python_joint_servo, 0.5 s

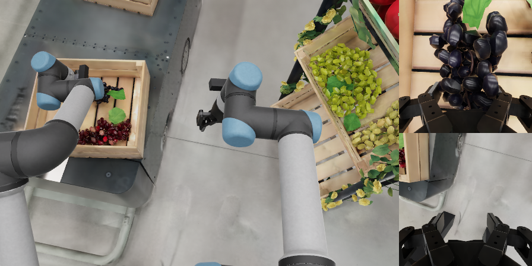R joints -174 -73 90 -102 -77 -11, 557 -9 820, -12 21 -97, 26 -94 -24, 65. L joints -163 -33 71 -131 -106 94, 720 545 530, 12 -24 -96, -97 -22 -7, 70. Camera 168 -42 1788, 35 7 -93, 20 -98 0
right.servo_j([-3.045, -1.267, 1.567, -1.773, -1.349, -0.197])
right.gripper.move(0.065)
left.servo_j([-2.837, -0.569, 1.247, -2.295, -1.843, 1.648])
left.gripper.move(0.070)

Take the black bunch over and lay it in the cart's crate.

right.servo_j([-3.042, -1.276, 1.575, -1.791, -1.354, -0.090])
left.servo_j([-2.840, -0.559, 1.249, -2.307, -1.843, 1.647])
left.gripper.move(0.030)
